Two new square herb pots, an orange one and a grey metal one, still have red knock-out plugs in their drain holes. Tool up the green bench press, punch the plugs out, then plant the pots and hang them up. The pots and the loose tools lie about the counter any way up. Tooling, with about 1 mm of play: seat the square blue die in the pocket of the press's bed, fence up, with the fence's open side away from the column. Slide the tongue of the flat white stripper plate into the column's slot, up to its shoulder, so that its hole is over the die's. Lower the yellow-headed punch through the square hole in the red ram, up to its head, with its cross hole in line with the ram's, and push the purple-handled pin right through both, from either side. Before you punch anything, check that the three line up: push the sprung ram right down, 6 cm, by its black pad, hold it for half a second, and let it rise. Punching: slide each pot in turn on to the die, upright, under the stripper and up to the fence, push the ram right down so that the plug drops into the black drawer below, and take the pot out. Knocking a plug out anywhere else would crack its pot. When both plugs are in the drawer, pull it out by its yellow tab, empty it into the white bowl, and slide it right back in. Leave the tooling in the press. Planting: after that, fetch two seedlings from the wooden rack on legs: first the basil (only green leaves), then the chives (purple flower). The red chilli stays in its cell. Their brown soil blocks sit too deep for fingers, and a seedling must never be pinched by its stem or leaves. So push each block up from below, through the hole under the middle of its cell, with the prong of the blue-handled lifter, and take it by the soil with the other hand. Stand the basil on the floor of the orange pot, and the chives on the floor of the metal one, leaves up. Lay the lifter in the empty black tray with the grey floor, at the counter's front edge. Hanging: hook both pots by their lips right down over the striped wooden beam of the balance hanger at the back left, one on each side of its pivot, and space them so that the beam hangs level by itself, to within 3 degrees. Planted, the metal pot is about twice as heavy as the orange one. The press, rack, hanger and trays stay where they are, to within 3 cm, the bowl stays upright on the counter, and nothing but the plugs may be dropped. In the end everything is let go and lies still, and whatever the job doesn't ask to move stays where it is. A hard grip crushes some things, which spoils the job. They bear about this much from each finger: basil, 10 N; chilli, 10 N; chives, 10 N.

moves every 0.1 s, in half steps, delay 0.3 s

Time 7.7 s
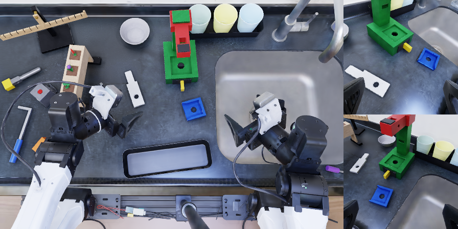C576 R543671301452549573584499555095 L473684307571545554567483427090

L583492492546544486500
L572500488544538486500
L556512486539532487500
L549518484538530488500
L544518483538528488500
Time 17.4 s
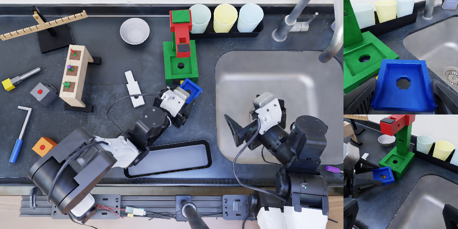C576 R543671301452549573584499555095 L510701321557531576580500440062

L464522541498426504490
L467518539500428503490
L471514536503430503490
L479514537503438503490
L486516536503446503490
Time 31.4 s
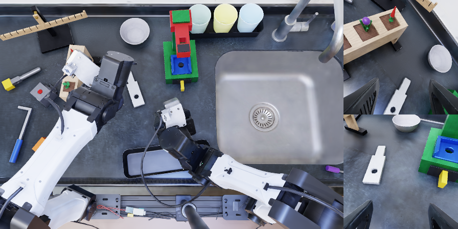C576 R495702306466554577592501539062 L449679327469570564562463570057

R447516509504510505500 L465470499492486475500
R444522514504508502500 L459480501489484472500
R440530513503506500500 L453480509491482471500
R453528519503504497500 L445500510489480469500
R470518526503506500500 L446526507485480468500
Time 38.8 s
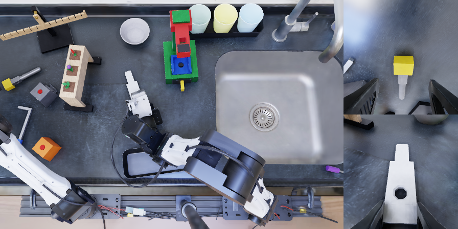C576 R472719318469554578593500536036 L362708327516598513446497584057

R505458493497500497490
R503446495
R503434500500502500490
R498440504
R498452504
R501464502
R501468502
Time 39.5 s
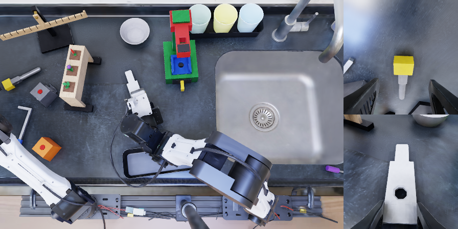C576 R473716318470556578593499537036 L362708327516598513446497584057

R500464503504502505490
R498466501504502505490
R497474503504502505490
R498488501
hold
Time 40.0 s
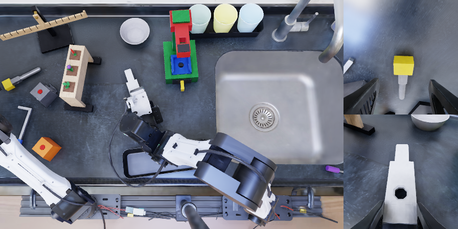C576 R473713318470556578593499537036 L362708327516598513446497584057

hold
hold
R533500498499508496490
R564500497496516493490
R591500495494522490490
R581508496494518490490
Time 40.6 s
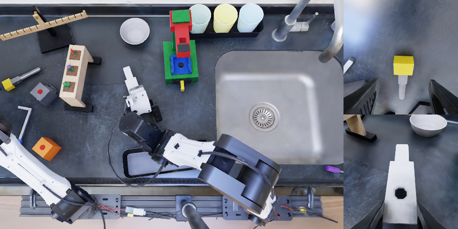C576 R473710318470554578593499536036 L362708327516598513446497584057

R588508498494518490490
R594506498494520490490
R608496496494522490490
R611484499495522491490
R609484498495522491490
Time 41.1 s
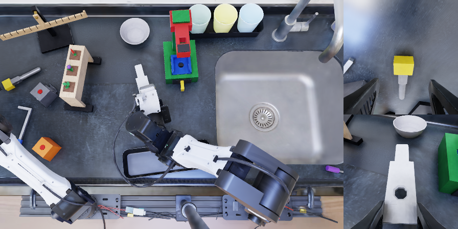C576 R482706317477555580596499528036 L362708327516598513446497584057

R607492495494520490490
R602490502493520492490
R599486507495520497490
R570490519496514498490
R540502521497506497490
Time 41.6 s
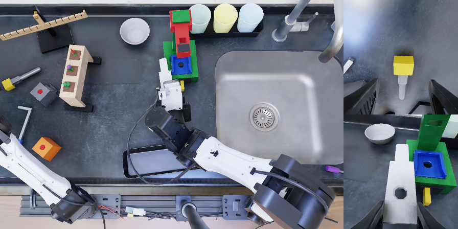C576 R498697318487555583599499516036 L362708327516598513446497584057

R514516519495498494490
R502518517493494495490
R494516518495494497490
R490514519496494498490
R491516521496494495490
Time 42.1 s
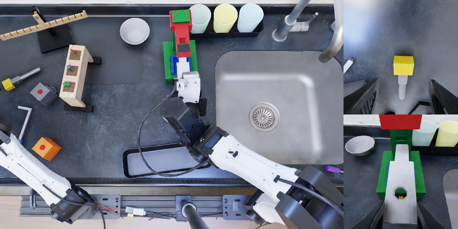C576 R509691323493553584600501507036 L362708327516598513446497584057

R493516522496494495490
R494514524497496497490
R493514522
R492516518497494500490
R491516514496494498490
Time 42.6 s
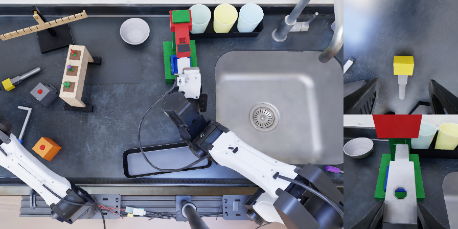C576 R509690326494553584600501507036 L362708327516598513446497584057

R491516511497494500490
R489514509497494500490
R491518508497494500490
R491518508497494500490
R491514508
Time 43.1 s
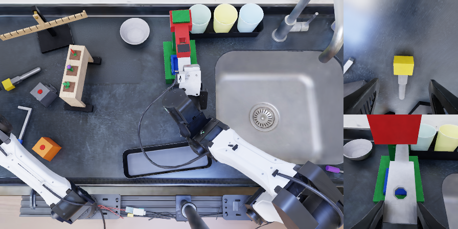C576 R509690327494553584600501507036 L362708327516598513446497584057

R492504507
R495498504
R497496503
hold
hold
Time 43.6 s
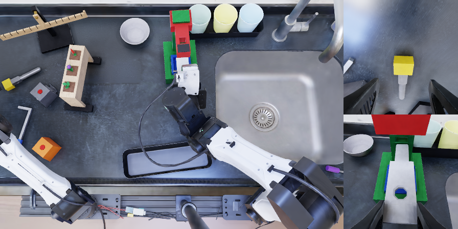C576 R508693327492555583600500509036 L362708327516598513446497584057

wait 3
R500500497
R502500499
R503500500
hold
R501500502
R503500503
R501500504
R501500504
R498500504
hold
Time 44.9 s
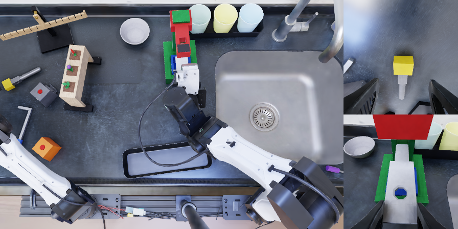C576 R508692328492554584600501509036 L362708327516598513446497584057

R498500504
R498500504
R498500504
R497500503
R497500503
R498500504
R498498504
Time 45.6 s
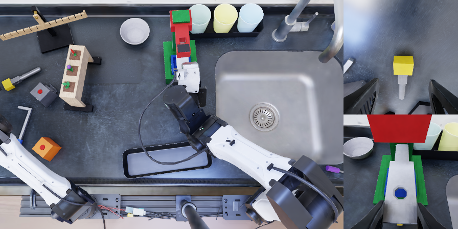C576 R508692329492554584600501509036 L362708327516598513446497584057

R500500503
R500500503
hold
R500500503
R498498504
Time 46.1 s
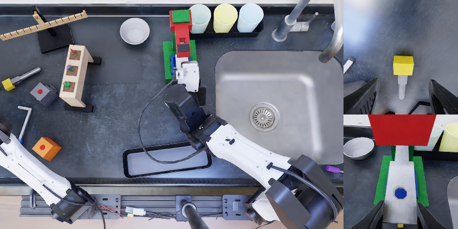C576 R508692330492554583600501509036 L362708327516598513446497584057

R498498504
R500500506
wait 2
R498498504
R498498504
R498498504
R500498503
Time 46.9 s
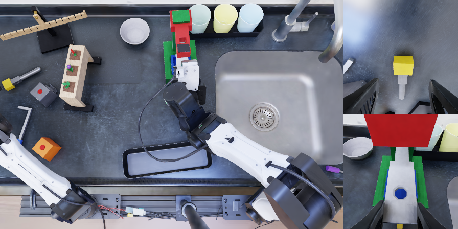C576 R508693330492555583600500509036 L362708327516598513446497584057

R500500503
R501500504
R500500503
R500500503
R500500503
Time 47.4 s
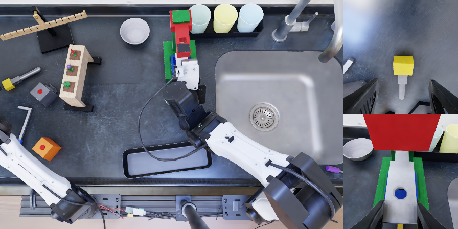C576 R508692331492554583600501509036 L362708327516598513446497584057

hold
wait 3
R495496510503500500490
R490494519
R490494525
R490492528504498502490
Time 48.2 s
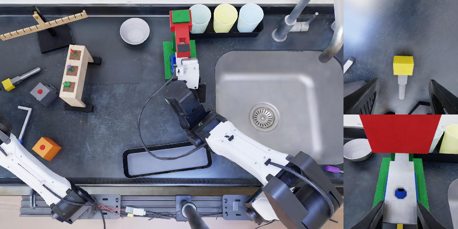C576 R508692332492554584600501509036 L362708327516598513446497584057

R493494525
R493494525
R493494519
R493494517500498500490
R495496515
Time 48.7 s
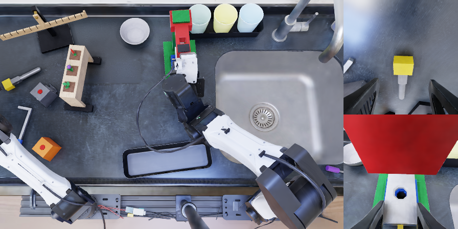C576 R507692336493554584600500509036 L362707327516598513446497584057

R495496512
R496496511
R496498511
R495498512
R496498511
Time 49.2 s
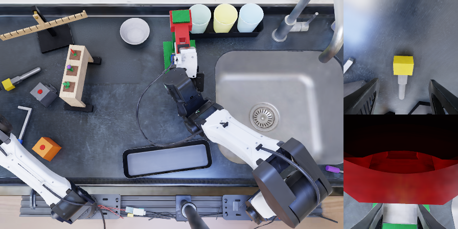C576 R507692340492554584600500509036 L362707327516598513446497584057

R495498507
R497498505
R497498505
R497498505
R497498505
R497498505
R497498505
R495498504
R497498505
R497498505
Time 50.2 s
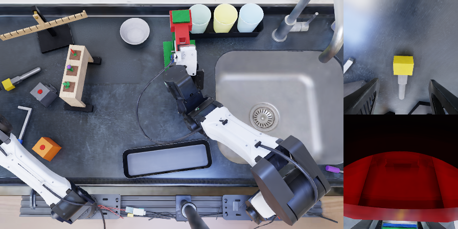C576 R507692341492554584600500509036 L362707327516598513446497584057

R497498505
R497498505
R497498505
R498500501500500500490
R500500500
R500502500500500500530
R500500500500500500530
R501500502500500500526
R502504496
R503508495
R503508495
R503508495
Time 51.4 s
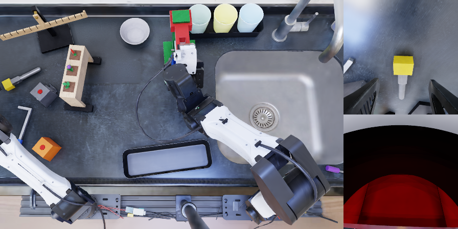C576 R506692342492553584600500509065 L362707327516598513446497584057

R503508495
R503508495
R503508495
R503508495
R503508495
R503508495
R503506495
R502504496
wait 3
R508496485499504498500 L500522506502502499500
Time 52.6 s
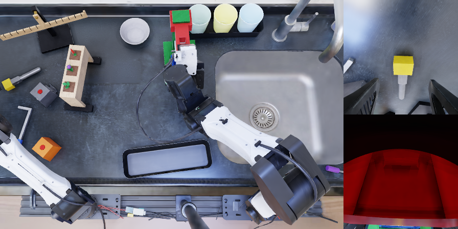C576 R507693341492554584600500509065 L362707327516598513446497584057

R513490470496506495500 L499542511505504496500
R516482454495506497500 L502554511505504496500
R515468442496504495500 L509562511502506493500
R523460438493492498500 L512560508499504493500
R530462437489482499500 L514554509500504494500
R552468444486472502500 L521556503498502491500
R563472451484464503500 L526554499495502488500
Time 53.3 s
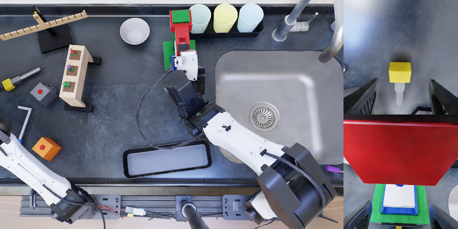C576 R508691336492556583600499510065 L361711328514598515446495584057

R557484461484466500500 L521542500496502490500
R547486457489464502500 L518534503498502491500
R542488448490460504500 L518534503498502491500
R542490445493462504500 L520534501496502490500
R544478441500464506500 L521534500496502490500
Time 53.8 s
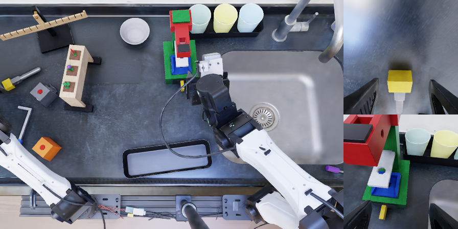C576 R520683329482558579598504520065 L361715328515598515446496584057

R535476433504460507500 L520534499496502490500
R525484434504464507500 L517532498495502491500
R522482428507462508500 L514526501496502493500
R517482422512460508500 L510522502
R512488431509466508500 L508516501
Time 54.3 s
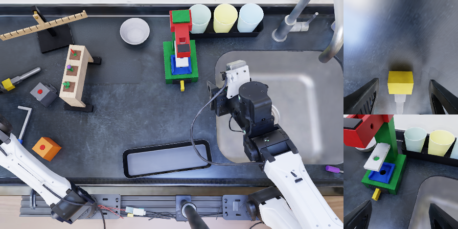C576 R533679321468556576594507534065 L362716328516598515446496584057

R508484427515468505500 L506508500
R508484424520468504500
R503490436515474503500
R502486445520478501500
R496482450523478499500
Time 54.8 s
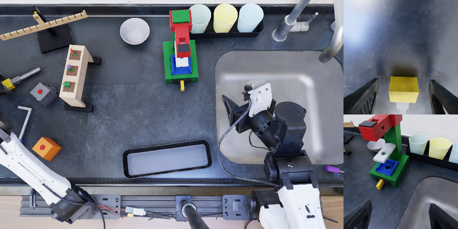C576 R541675310457547577589507546065 L363719328519597513446499584057

R497492460516484500500 L500500500500500500460
R491492471510486499500 L500500500500500500460
R481494482504484502500 L500500500500500500462
R483502486498488501500 L500500500500500500471
R487504488498490501500 L500500500500500500471
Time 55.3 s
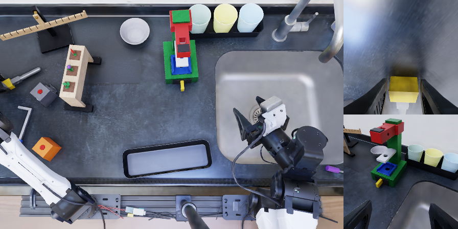C576 R546672303454535582587499549065 L363719328519597513446499584034

R488504489498492501500 L500500500500500500471
R492504491498494501500 L503484497
R493502492 L506474495499500498490
R496500495 L509464492
L511458491497500497490
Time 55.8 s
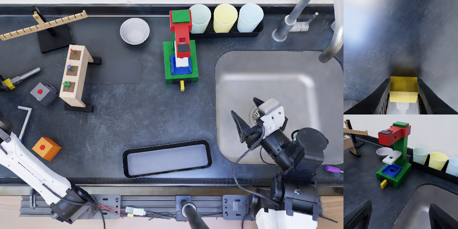C576 R544672301450534580585499553065 L363719328519597513446499584030

L512452490
L506448495
L500448500
L496450501503500503490
L497458500
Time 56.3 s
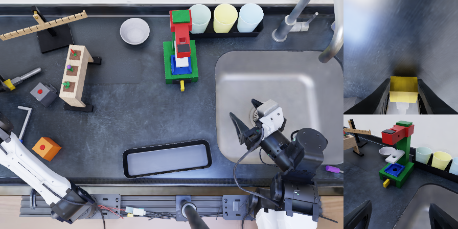C576 R544672301449535579584499555065 L364718327520597512446501584030

L500468494
L499468496
L500476494
L502484493
L503486492
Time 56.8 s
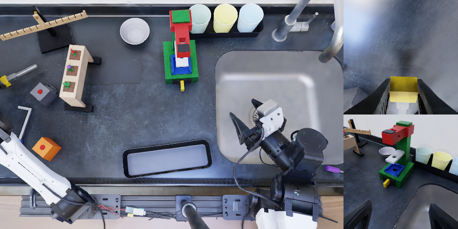C576 R544672301449535579584499555065 L363712329518597514446498584030

L503486492
L502486493
L499490496
L499492498
L497494500
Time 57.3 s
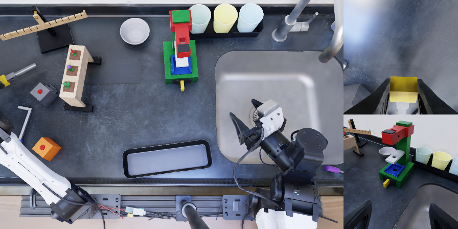C576 R544672301449535579584499555065 L363712328519597513446499584030

hold
hold
hold
L508466506507508515490
L516432512512516529490
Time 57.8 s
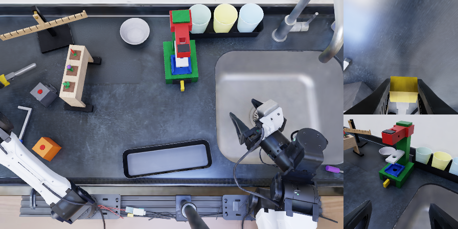C576 R544672301449535579584499555065 L363711328519597513447500585030

L540400513516522537490
L555364524522526544490
L565352526527528546490
L568360518524528543490
L569378506517526538490
L568388499513526536490
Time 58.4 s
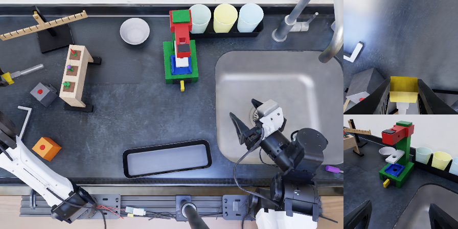C576 R544672301449535579584499555065 L373700328512598514456493590030

L569382501514524538490
L570372498517524538490
L568380508521524543490
L563392517525524544490
L561410524529524546490
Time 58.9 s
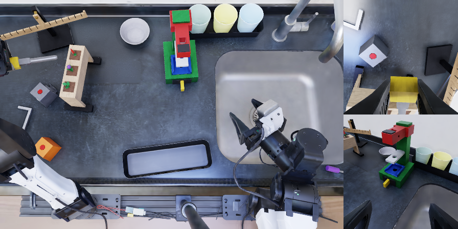C576 R544672301449535579584499555065 L391676331496597523480476595030

L559426523528522545490
L538442523528516539490
L536440529531514539490
L540438531534516539490
L538438531534514536490
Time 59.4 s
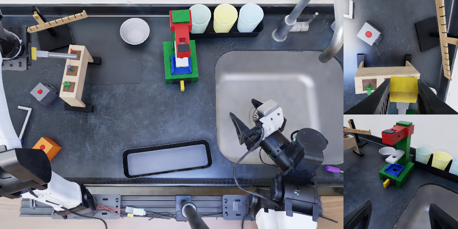C576 R544672301449535579584499555065 L408664332485594531502469595030

L545432530536516535490
L545428530538516538490
L538432528536514535490
L546430529536514535490
L546426532539514535490
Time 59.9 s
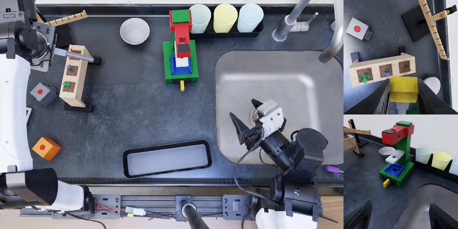C576 R544672301449535579584499555065 L420661334477589540522465591030

L541430528538512531490
L546428529540514531490
L548422527542514533490
L542422527541512528490
L550422530541514528490
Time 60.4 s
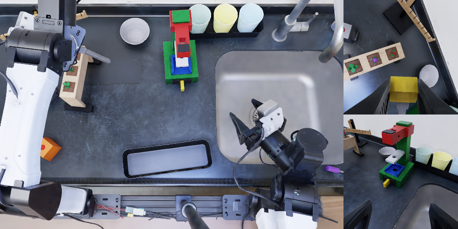C576 R544672301449535579584499555065 L434656336472582550543464583030

L552422532542514530490
L547424530539512527490
L553424534541514526490
L554424538541512526490
L555422539541512523490
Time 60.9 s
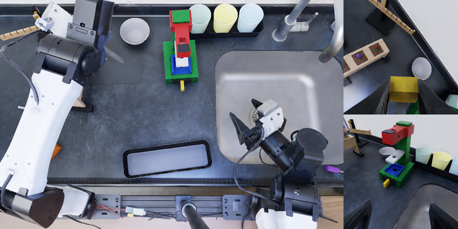C576 R544672301449535579584499555065 L448651338470573562563466570030

L564420540541514523490
L568418542541514523490
L564416540541512520490
L567412537544514520490
L568412536544514520490
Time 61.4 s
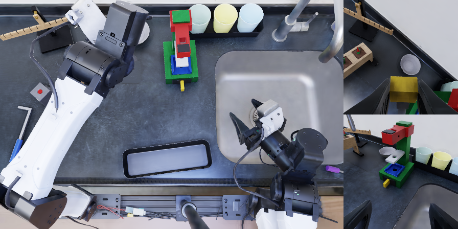C576 R544672301449535579584499555065 L461646339471563572578472556030

L563414533541512517490
L569416533541512517490
L573412532541514517490
L565412529540512513490
L569410528540512513490
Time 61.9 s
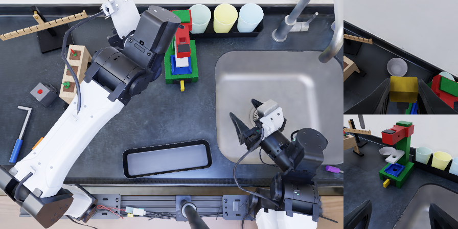C576 R544672301449535579584499555065 L478641342477552583592483536030

L570406526540514513490
L563410524540510510490
L572414522539512508490
L574414521541512507490
L557418520537508500490
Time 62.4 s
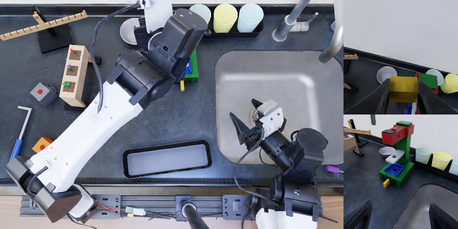C576 R544672301449535579584499555065 L493636345486542590598495518030

L542444514531502497490
L525462513528498492490
L522474513525496489490
L512486508522496486490
L503490503522494483490
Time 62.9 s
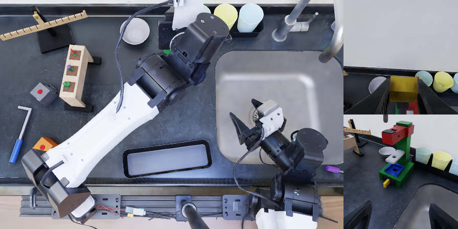C576 R544672301449535579584499555065 L503633346492535593600505506030

L500486503521494482490
L498470501523494480490
L497468500520494480490
L496476498517494483490
L495482497514496485490
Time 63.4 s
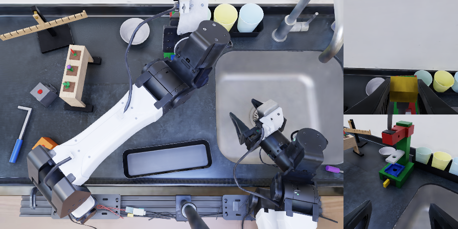C576 R544672301449535579584499555065 L505639347493533594600506505030

L496486495512496487490
L496486495512496487490
L496486495511496488490
L496486495511496488490
L492482497511494491490
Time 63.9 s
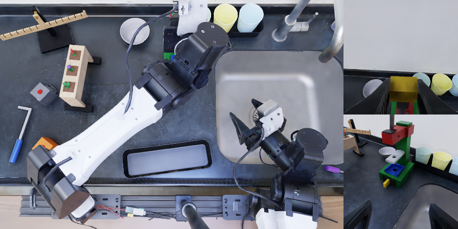C576 R544672301449535579584499555065 L505639347494531595600503506030

L490476498512494490490
L489476496512494490490
L489474496512494490490
L489466496512494490490
L489460496512494490490
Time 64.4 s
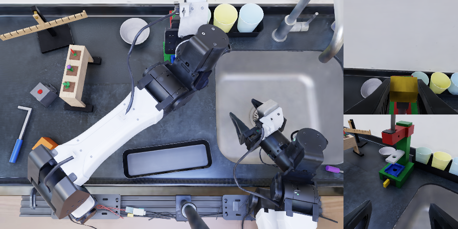C576 R544672301449535579584499555065 L506641347495531595600503505030

L490458498511494491490
L492466499509496492490
L494478502506496495490
L501488504
L505496503
